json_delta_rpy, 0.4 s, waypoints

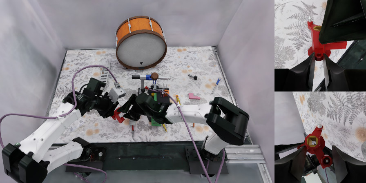R 192 113 109, 39 73 -56, -21 -52 -83, 49. L 182 166 136, 25 -48 -84, -82 -56 8, 16. Camera -126 23 853, 51 2 -86, 0 -100 -2

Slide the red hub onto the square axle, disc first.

{"right": {"position": {"x": 9.2, "y": 14.0, "z": 4.9}, "rotation": {"roll": 1.4, "pitch": -1.5, "yaw": -0.4}}, "left": {"position": {"x": 0.1, "y": 0.5, "z": -0.3}, "rotation": {"roll": 0.2, "pitch": 0.0, "yaw": 0.1}, "grip": 0.00}}
